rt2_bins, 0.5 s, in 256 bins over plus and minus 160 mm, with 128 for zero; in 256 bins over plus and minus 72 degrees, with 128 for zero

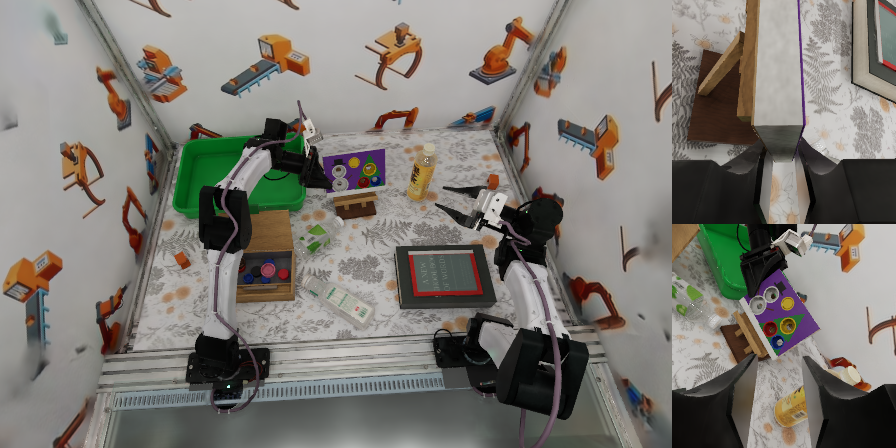R 276 -224 277, 49 87 4, 71 -43 56, 36. L 464 34 117, -4 -94 -34, -89 -12 44, 17. Camera -193 27 950, 52 -1 -85, -5 -100 -2

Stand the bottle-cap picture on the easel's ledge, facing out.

0 128 128 128 128 128 128 158 128 128 128 128 128 128 255
